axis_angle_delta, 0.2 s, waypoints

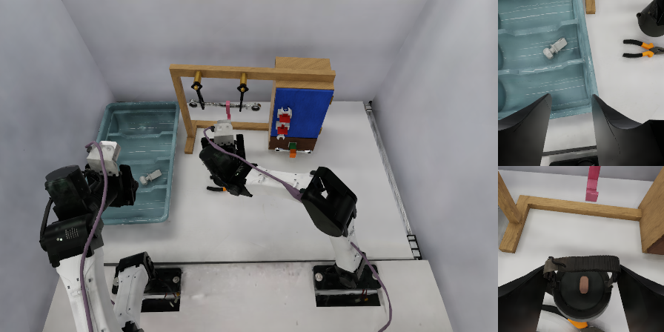R 393 65 172, 96 2 -27, 4 -100 7, 74. L 190 312 294, 86 -10 -50, -12 -99 0, 46. Camera -167 10 942, 53 -2 -85, -2 -100 1

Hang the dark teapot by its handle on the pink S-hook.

right position: 1.6 -0.5 2.7; rotation: 0.50 -0.58 -0.65 6.0; gripper: 3.4
left position: 0.0 0.0 0.0; rotation: -0.09 0.52 -0.85 0.1; gripper: 4.7
